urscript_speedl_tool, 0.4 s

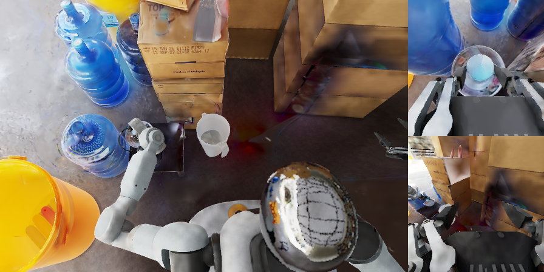R 581 778 329, -47 27 84, 87 -3 49, 92. L -329 1236 491, -41 81 43, 72 -1 70, 57. Camera 1514, 0 94 35, 100 0 0

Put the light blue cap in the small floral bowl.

speedl(in_tool([0.000, 0.000, 0.000, 0.00, 0.00, 0.00]), a=5) # right
rq_move(0) # right
speedl(in_tool([-0.054, 0.001, 0.077, 0.00, 0.00, 0.00]), a=5) # left
rq_move(129) # left
